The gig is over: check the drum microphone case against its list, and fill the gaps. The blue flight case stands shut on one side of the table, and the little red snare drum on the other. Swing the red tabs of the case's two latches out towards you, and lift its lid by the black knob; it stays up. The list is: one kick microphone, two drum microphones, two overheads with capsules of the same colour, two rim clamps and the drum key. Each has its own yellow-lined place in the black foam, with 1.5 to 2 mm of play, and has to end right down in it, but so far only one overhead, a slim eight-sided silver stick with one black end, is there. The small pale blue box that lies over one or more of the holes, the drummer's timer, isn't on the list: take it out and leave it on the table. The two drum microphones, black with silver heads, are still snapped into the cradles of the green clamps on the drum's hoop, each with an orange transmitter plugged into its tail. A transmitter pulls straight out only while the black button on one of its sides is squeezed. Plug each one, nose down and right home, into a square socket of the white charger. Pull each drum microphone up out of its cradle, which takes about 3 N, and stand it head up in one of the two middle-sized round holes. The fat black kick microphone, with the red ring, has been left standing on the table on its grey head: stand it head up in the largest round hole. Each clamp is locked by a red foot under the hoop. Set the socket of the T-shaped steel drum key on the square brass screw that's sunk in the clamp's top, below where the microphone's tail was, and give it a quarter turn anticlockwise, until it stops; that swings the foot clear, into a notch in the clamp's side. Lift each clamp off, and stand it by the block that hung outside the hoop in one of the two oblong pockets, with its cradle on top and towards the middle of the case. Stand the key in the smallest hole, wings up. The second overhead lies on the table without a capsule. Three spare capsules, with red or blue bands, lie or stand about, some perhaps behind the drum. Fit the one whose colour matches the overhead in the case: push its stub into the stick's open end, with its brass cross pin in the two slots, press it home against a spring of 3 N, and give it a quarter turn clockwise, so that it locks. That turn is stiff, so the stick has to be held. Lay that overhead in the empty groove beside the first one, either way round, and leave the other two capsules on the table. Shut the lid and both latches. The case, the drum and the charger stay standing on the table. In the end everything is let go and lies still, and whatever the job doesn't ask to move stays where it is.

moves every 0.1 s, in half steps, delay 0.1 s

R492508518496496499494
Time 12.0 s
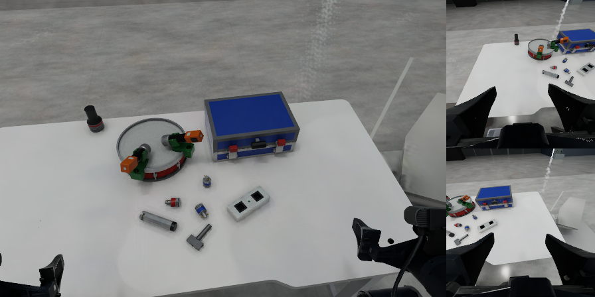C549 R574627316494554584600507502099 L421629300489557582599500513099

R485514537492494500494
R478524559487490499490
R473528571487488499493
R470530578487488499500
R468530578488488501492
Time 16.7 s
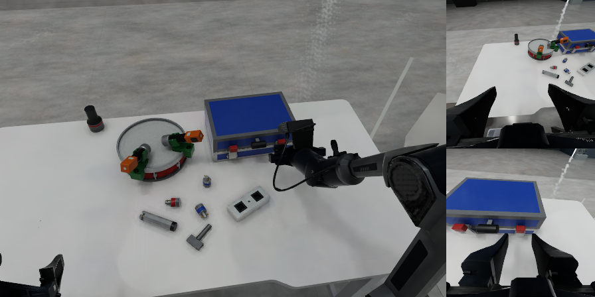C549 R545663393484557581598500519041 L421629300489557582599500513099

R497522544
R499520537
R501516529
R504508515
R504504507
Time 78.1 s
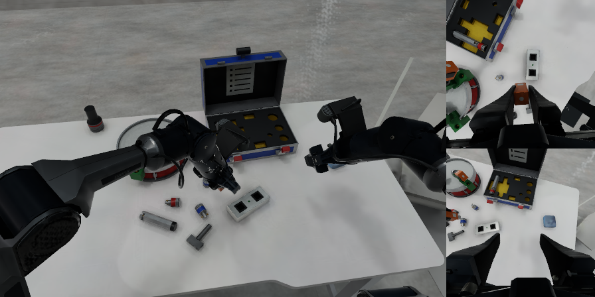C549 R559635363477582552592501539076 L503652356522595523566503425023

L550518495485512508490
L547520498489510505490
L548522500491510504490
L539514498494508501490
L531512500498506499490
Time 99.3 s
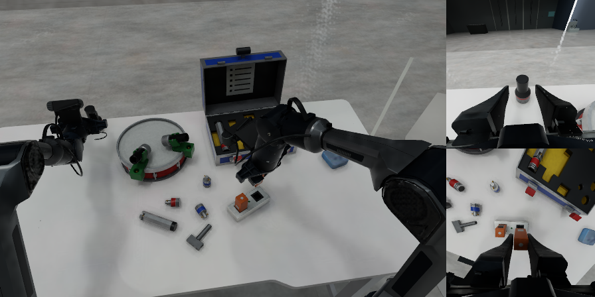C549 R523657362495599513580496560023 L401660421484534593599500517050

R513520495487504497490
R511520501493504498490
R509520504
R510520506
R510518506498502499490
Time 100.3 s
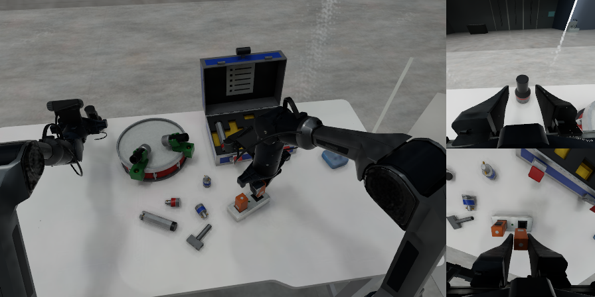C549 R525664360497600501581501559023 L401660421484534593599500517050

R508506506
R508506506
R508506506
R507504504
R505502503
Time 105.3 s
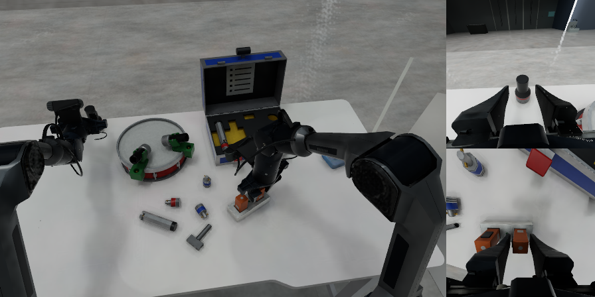C549 R526674361497600503581501558034 L401660421484534593599500517050

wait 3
L504504509
L508512516
L507516527500502502496
L506520530
L507518529
L507514521
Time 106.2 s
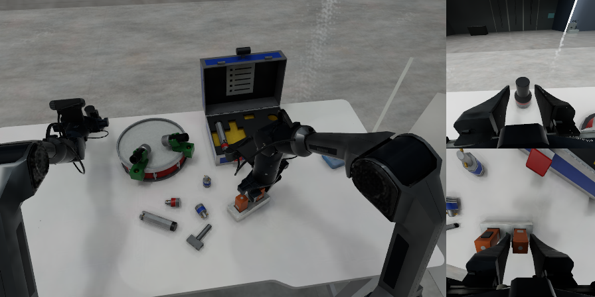C549 R526674361497600503581501558034 L400662426484532594599500516047

L506514517
L503512514
L504512515
L504512515
L505512511
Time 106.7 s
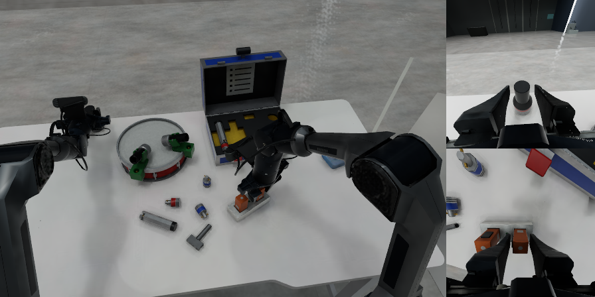C549 R526674362497600503581501558034 L400664430485531594599500516047

L504512509
L504512509
L505510505
L505508503
L506506500498500499460
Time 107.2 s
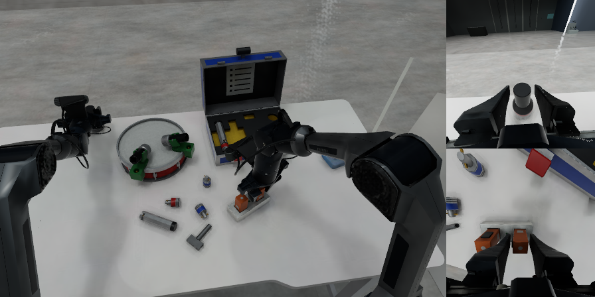C549 R526674362497600503581501558034 L400665432485531594599500516047

L506506499498500499460
L506506499498500499469
L506506499498500499471
L506506499498500499471
L504506499498500499471
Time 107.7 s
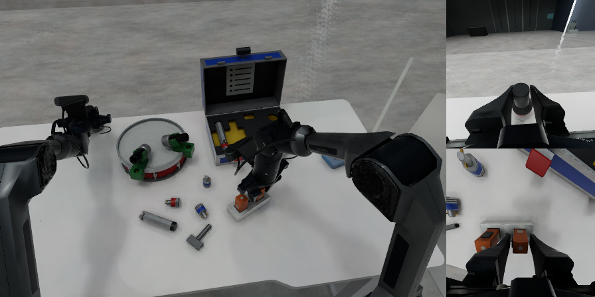C549 R526674362497600503581501558034 L400665432485531594599501516030

L504506499
L504506499
L504506499
L504506499
L502504500
L502504500
L501504498
L501504498
L501504498
L501504498
L501504498
L501504498
L500504498
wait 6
R500492500 L498496499
R500484500 L495488497
R500464498 L500472498
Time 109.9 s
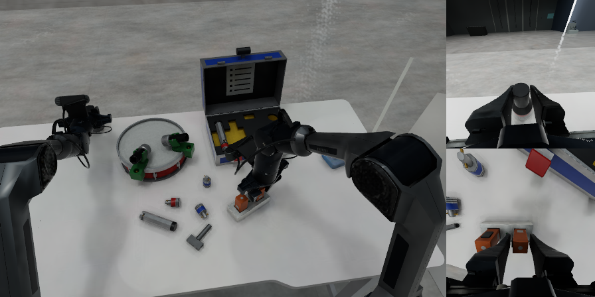C549 R526674362497600503581501558034 L400665432485532594599500516030

R499448496 L503454497500500500490
R498440499505502503500 L516432492506498492490
R496440499507502504500 L526412487513496484490
R490448502517506510500 L537396482520494474490
R485456508524510514500 L545386480527492468490
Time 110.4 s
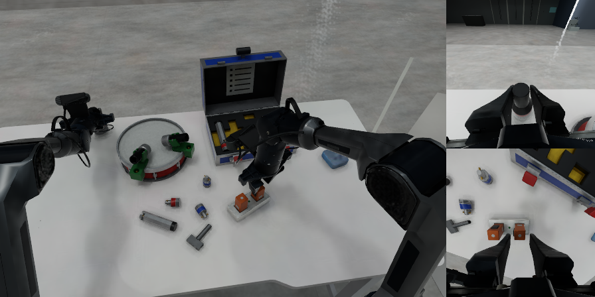C549 R525663362496600506582500557034 L405663428487539591598492518030

R487472507519510512500 L532398490527492475490
R482478511523510517506 L534400487528492472490
R479474514528512520506 L539396484531492467490
R482480511523510517500 L526404489529492476490
R479474514526510520500 L532400490530492474490
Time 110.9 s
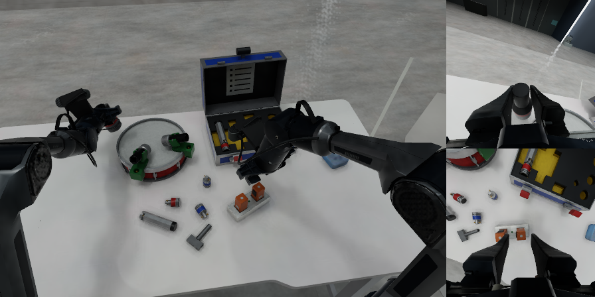C549 R523656364487597522586500550040 L415654421490537592592468522030

R477472516529512526500 L539398484531492469490
R481478513522510521500 L526408489529492476490
R477474514523510525505 L532404488530494472490
R475468515524510529505 L539402482531494467490
R480476511520508522500 L524410488528494474490
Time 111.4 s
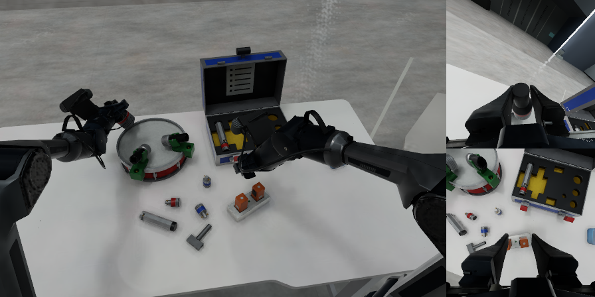C549 R519651366476589539590505544043 L425647416494533594582448524030

R477470514521508526500 L531406486530494472490
R475466515523510531500 L539404482531494467490
R471458518525512539505 L545398474533492459490
R470454520526512543505 L553394472534494454490
R468452521524510545505 L553394472533494452490
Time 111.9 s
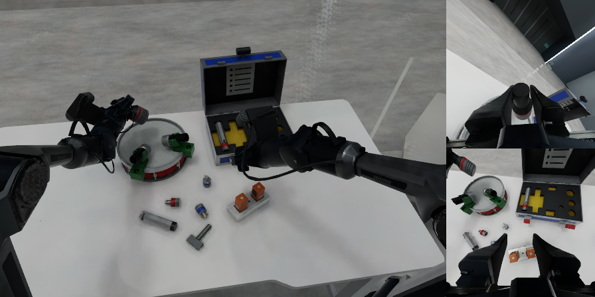C549 R515645370464576554591517537048 L436640410498528596565427522030

R468450519522508546500 L550396471531494453490
R465450517519506549505 L548398471531496453490
R467448517517504549500 L548400469529496453490
R470448518515504550500 L548402469529498453490
R471448518515502550500 L548402469529498451490
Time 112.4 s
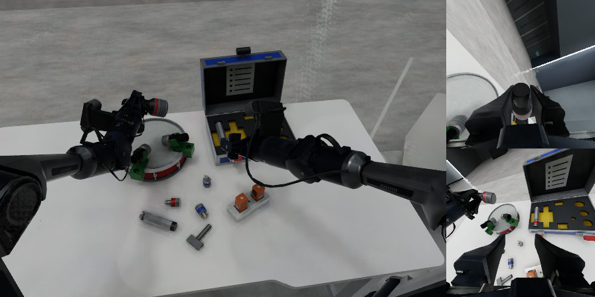C549 R508636374447554566584541535055 L450631402504520598535408517030

R471448518513500550505 L545404468527498452490
R471452518511498549505 L545406468526498450490
R471456518507496550505 L545410468524500450490
R471458516504494548500 L543412468524500450490
R473458515504490548500 L542418469522500451490
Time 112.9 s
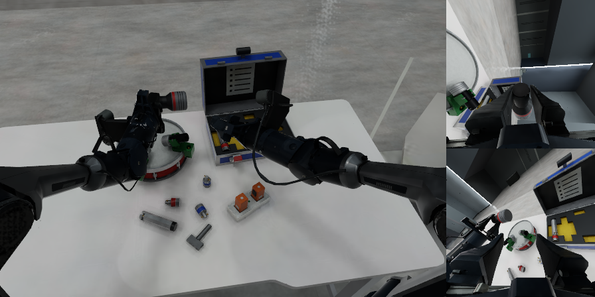C549 R502625378434527570566565538061 L463623394511512599501401512030

R474458513504490547500 L538424470520498456490
R482468509503492534500 L520432480519496468490
R482466509504490532505 L507438488519496479490
R482466511504488532506 L500442494518496483490
R482466511504488530500 L497442497517494487490
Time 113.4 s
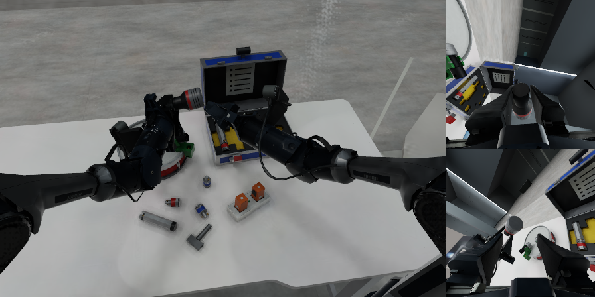C549 R497619380426508566545580541065 L472620388516508598478403512030

R485470508503490528500 L494442500518494491490
R487474507502490524500 L488442501519494495490
R489478507504492522500 L485442504520494497490
R491478506503492520500 L485442504520494497490
R493482506502494516500 L485442504518494497490
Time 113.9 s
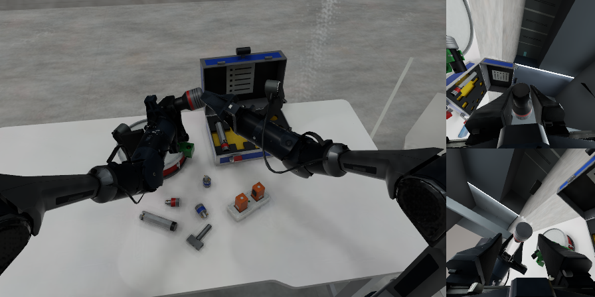C549 R494614382421495562528586543067 L474619388516508598474404512030

R495482505502492516500 L485444504518494499490
R495484505502492516500 L487452505516494500490
R497488503503494512500 L491466506513496501490
R498492500504496507500 L497478503506498500490
R500494502 L499490502
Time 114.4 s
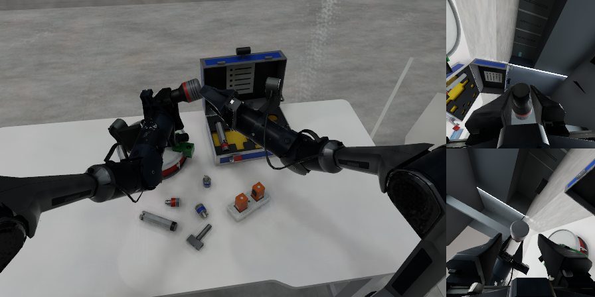C549 R493611383420488558519588544067 L472613388514501599473404504030

R500496502 L499496502
R500496502
hold
hold
hold
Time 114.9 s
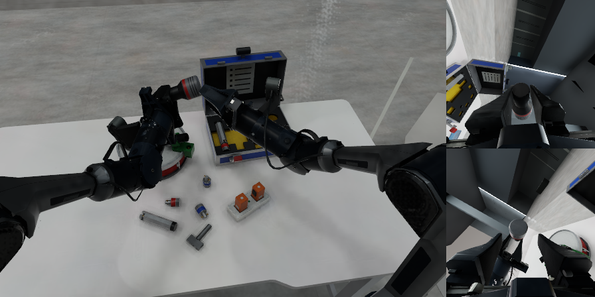C549 R493611383419487558517588545067 L472612388513499599473404503030

hold
hold
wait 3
R495498503
R489496507500496500500
R476494512498492500495
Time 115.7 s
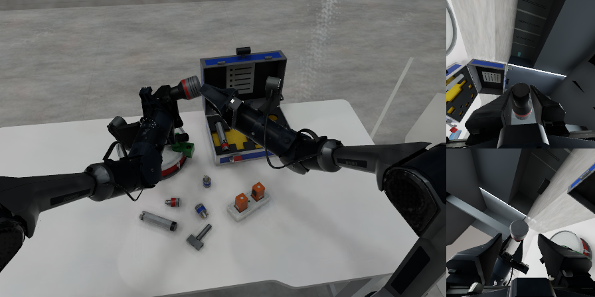C549 R493610383419486557517587546067 L472612388514500599473404504030

R467494515496490499495
R474498511496492499500
R476502510495496497500
R475504508
R476504510
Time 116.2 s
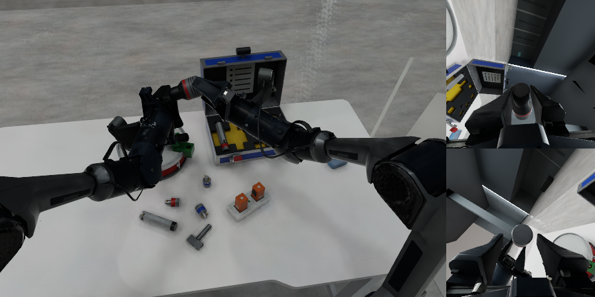C549 R488608387417485554515587547063 L472612388514500599473404504030

R479506507
R481504507
R481504507
R481504507
R485504504
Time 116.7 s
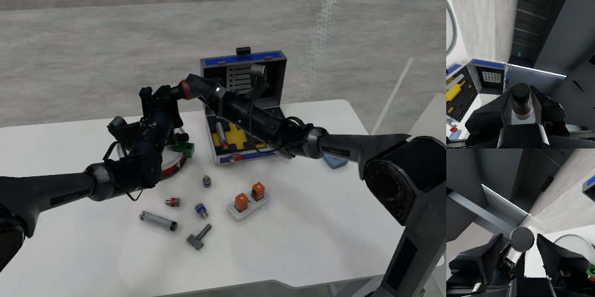C549 R485608388417486553516586548063 L472612388514500599473404504030

R487504505494500501500
R492504502494500501500
R494504501494500501500
R496504501494500501460
R496504499494500501460
